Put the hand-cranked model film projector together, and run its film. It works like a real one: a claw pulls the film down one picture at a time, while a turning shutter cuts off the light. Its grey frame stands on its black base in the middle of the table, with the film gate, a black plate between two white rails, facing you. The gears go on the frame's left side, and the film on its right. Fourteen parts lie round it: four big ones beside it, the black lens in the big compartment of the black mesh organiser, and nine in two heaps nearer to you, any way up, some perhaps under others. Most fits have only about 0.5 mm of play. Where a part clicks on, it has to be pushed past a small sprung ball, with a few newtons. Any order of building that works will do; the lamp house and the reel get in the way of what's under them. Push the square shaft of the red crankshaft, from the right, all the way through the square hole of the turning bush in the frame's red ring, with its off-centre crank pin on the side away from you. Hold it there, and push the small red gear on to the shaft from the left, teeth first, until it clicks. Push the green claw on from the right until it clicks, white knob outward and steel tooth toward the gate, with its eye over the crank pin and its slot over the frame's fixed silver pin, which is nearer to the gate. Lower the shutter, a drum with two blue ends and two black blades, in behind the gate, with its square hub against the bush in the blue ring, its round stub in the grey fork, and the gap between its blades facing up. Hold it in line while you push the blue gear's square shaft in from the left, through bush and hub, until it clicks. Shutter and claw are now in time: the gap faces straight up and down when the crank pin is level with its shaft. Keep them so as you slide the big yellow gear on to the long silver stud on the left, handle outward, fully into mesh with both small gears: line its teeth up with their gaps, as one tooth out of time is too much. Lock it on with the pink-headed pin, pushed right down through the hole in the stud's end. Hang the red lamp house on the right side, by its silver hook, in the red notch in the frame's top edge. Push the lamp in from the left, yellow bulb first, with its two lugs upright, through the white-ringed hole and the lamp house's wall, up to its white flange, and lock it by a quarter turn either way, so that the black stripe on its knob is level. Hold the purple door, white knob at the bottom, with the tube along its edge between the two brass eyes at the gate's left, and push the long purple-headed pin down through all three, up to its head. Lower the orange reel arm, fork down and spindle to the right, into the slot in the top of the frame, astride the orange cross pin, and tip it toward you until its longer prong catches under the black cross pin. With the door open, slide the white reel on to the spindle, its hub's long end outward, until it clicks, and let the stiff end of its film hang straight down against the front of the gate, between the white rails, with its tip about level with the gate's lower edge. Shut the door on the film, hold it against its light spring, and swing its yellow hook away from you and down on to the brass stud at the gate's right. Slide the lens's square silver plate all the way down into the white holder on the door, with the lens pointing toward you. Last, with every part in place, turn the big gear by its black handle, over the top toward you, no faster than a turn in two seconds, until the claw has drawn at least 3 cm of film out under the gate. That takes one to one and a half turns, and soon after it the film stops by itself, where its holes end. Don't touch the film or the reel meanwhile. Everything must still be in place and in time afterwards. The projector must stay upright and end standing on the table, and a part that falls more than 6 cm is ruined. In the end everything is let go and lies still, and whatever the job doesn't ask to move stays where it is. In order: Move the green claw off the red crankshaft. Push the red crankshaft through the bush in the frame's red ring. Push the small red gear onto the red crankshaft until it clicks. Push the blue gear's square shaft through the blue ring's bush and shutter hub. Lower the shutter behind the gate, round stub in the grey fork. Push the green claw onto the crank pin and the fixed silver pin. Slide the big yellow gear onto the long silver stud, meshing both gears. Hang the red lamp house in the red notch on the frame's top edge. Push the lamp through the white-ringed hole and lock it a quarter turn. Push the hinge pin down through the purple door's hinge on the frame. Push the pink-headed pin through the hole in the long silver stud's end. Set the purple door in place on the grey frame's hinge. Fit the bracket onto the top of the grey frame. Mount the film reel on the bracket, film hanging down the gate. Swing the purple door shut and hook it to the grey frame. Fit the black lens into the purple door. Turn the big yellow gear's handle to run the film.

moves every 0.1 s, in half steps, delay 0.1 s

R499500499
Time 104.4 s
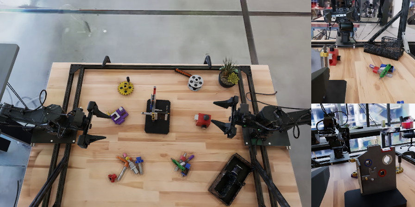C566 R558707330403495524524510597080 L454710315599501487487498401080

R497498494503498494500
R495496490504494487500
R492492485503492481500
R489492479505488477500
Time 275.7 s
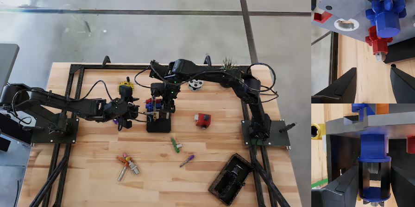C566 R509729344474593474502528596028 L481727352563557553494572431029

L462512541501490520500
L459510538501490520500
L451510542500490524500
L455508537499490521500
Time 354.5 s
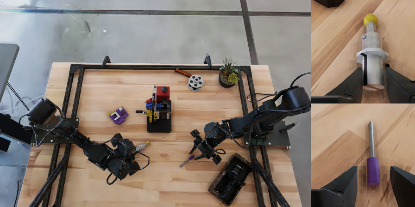C566 R543756293437565457439493579029 L479756303560570538554500416018

R490512493 L500480500
R494506497 L500482500
L500482500
L500482500
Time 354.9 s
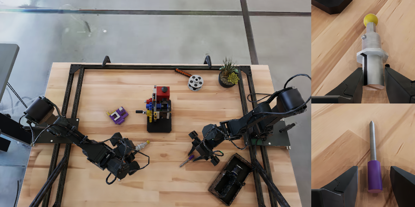C566 R541758292437565457439493579029 L479752303560570539554501416018

L500484500
L500486500
L501486499
L500488500
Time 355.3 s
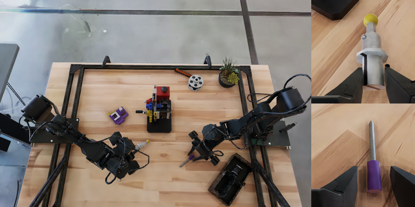C566 R541758292437565457439493579029 L479750303560570539554501416018

L500488500
L500490500
L500488500
L500488500
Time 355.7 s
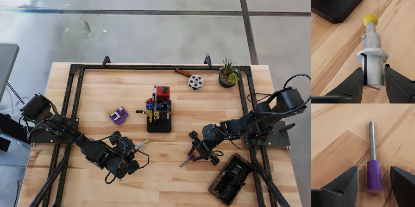C566 R541758292437565457439493579029 L479748303560570539554501416018

L501490499
L500490500
L500488500
L500488500
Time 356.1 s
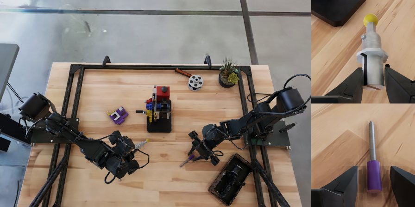C566 R541758292437565457439493579029 L479746303560570539554501416018

L500490500
L500490500
L501494499
L501496499
